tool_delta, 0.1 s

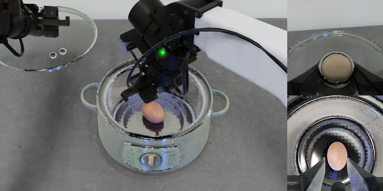R 20 481 458, -17 94 30, 81 -3 58, 31. L -225 400 603, 6 53 84, 100 1 -8, 46. Camera 617, 0 73 69, 100 0 0

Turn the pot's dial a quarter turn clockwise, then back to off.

R481476450482513512497 L499502499500500500454
